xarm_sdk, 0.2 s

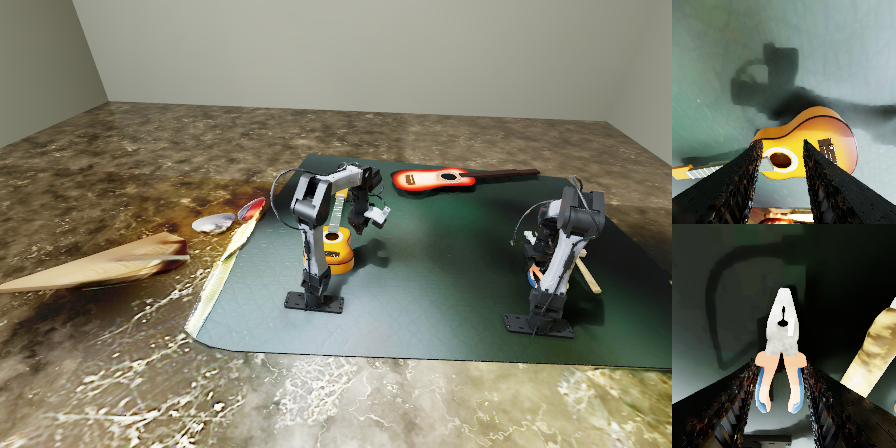R 263 -426 18, -4 0 -100, 4 -100 0, 50. L 254 224 148, 12 -7 -99, -93 34 -13, 44. Camera -812 170 914, 81 11 -57, 14 -99 0
right.set_servo_cartesian([263.2, -425.6, 17.7, 179.8, 2.2, 2.4])
right.set_gripper_position(452)
left.set_servo_cartesian([253.7, 224.3, 148.3, -172.4, -1.2, -110.3])
left.set_gripper_position(399)

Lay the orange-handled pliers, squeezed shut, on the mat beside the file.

right.set_servo_cartesian([269.6, -429.9, 16.7, 179.9, 0.8, 1.9])
right.set_gripper_position(628)
left.set_servo_cartesian([253.9, 224.0, 148.4, -172.3, -1.2, -110.3])
left.set_gripper_position(398)
